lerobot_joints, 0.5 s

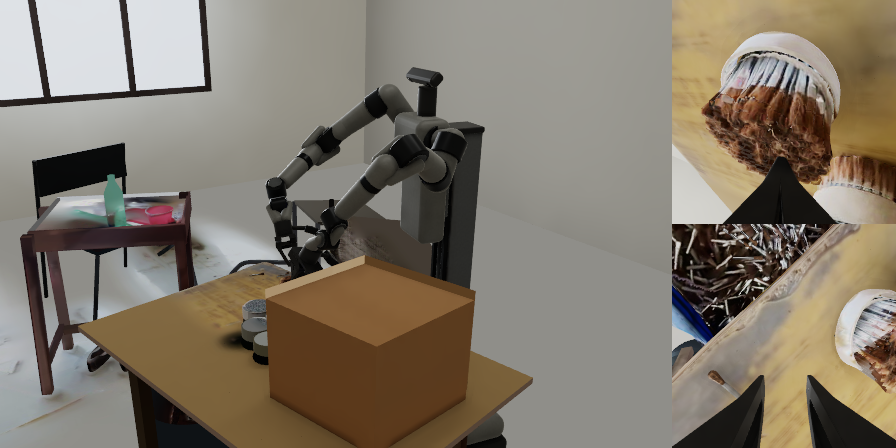R joints -49 24 -63 -68 -41 -42 -46, 448 -5 59, -6 38 -92, 24 90 36, 27. L joints 55 158 52 -114 -7 -6 -11, 472 136 62, 37 -31 -87, -20 89 -40, 0. Camera 895 1709 835, -31 -89 -34, -94 33 0
{"right_j1.pos": -49.1, "right_j2.pos": 24.0, "right_j3.pos": -62.8, "right_j4.pos": -68.3, "right_j5.pos": -40.5, "right_j6.pos": -42.5, "right_j7.pos": -46.1, "right_grip.pos": 30, "left_j1.pos": 54.8, "left_j2.pos": 158.5, "left_j3.pos": 52.3, "left_j4.pos": -114.2, "left_j5.pos": -7.3, "left_j6.pos": -6.2, "left_j7.pos": -10.6, "left_grip.pos": 0}

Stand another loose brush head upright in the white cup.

{"right_j1.pos": -51.4, "right_j2.pos": 27.1, "right_j3.pos": -66.9, "right_j4.pos": -75.3, "right_j5.pos": -55.9, "right_j6.pos": -41.6, "right_j7.pos": -40.4, "right_grip.pos": 31, "left_j1.pos": 54.9, "left_j2.pos": 158.8, "left_j3.pos": 51.9, "left_j4.pos": -114.2, "left_j5.pos": -7.3, "left_j6.pos": -6.7, "left_j7.pos": -10.9, "left_grip.pos": 0}
